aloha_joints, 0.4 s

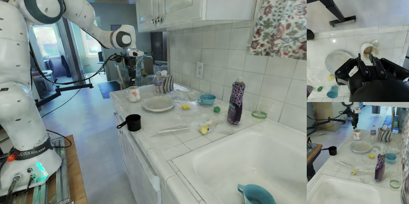R joints 8 14 16 -106 -3 119 37, 567 239 367, -2 1 -100, 21 98 1, 37. Camera 165 -692 630, 47 79 -39, 84 -53 -6
[0.133, 0.239, 0.279, -1.848, -0.049, 2.075, 0.650, 0.42]

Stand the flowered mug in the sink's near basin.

[0.146, 0.281, 0.274, -1.811, -0.090, 2.081, 0.694, 0.43]
